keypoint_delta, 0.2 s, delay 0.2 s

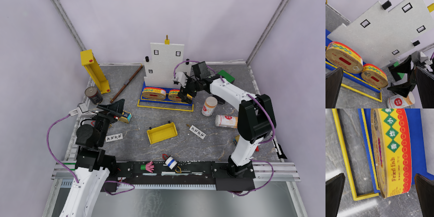R 99 739 507, -60 74 31, 29 -15 94, 83. L -224 588 355, 14 -7 99, 60 -79 -14, 84. Camera 857, -3 87 49, 100 3 0

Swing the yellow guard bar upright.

R420456449567543567576476551 L500500500498504501503497499
